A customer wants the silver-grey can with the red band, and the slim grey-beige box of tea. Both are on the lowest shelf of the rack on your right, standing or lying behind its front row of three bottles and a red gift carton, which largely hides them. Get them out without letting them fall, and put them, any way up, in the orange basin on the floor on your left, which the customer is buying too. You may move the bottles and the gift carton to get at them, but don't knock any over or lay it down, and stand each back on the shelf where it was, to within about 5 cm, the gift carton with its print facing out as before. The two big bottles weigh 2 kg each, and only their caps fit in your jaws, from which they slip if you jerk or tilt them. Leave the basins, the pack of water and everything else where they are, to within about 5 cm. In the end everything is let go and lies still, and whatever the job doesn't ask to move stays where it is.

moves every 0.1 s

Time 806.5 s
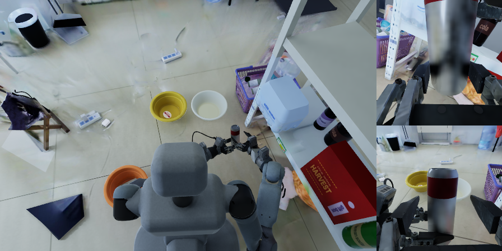C560 R567787400460534585591501542081e575791254 L572806398590505542541461418052e425803322

R518487491501505500500e508485482 L494502499500502501490e487493512
R522488492501506499500 L488506498500503503490
R528486495502508499496 L476512495499504505490
R531485497502509499500e502491489 L467514492499505507490
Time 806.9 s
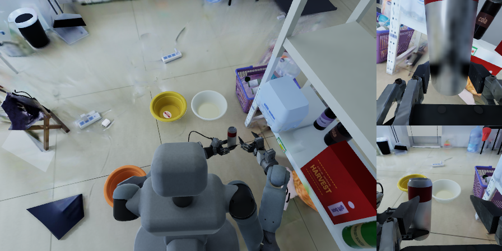C560 R577781398469532590594500533080e575788249 L565810396592511537539463416052e416800324

R535484499502511499495e506489490 L453519491498505509490
R537485499502512498500 L445520486498506510490
R539484501503512499500 L439523484497506511490
R541482503503513499500e505496498 L439523482497506511490
